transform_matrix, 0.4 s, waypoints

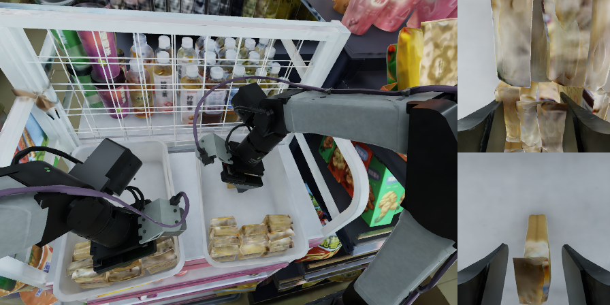R 329 -189 42, 3 37 -93, 99 -13 -2, 52. L 222 76 49, -8 -36 -93, -100 4 7, 44. Camera 61 -2 566, 54 -28 -80, -28 -95 15
right matrix: 0.125 0.992 0.031 0.329 0.921 -0.128 0.368 -0.189 0.369 -0.017 -0.929 0.042; gripper: 0.052
left matrix: -0.013 -0.997 -0.075 0.222 -0.934 0.039 -0.356 0.076 0.358 0.066 -0.931 0.049; gripper: 0.044

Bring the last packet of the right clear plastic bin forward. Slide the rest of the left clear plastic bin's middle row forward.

right matrix: 0.124 0.992 0.032 0.329 0.921 -0.127 0.369 -0.189 0.370 -0.016 -0.929 0.042; gripper: 0.003
left matrix: -0.004 -0.995 -0.099 0.216 -0.941 0.037 -0.335 0.082 0.337 0.092 -0.937 0.059; gripper: 0.055
